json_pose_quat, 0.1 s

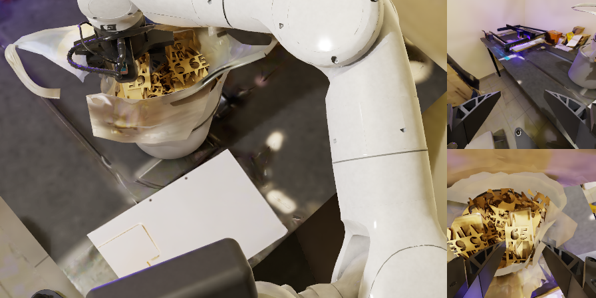R 499 -48 221, -1 0 -100, 21 98 0, 58. L 361 315 213, 80 -19 -57, -24 -97 -2, 90. Camera 0 -6 1106, 33 -14 -93, -35 -94 2
{"right": {"position": [0.499, -0.048, 0.221], "rotation": [0.004, -0.107, -0.994, -0.001], "gripper": 0.058}, "left": {"position": [0.361, 0.315, 0.213], "rotation": [0.047, 0.880, -0.113, 0.459], "gripper": 0.090}}

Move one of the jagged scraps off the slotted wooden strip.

{"right": {"position": [0.497, -0.060, 0.236], "rotation": [0.000, -0.095, -0.996, -0.001], "gripper": 0.045}}
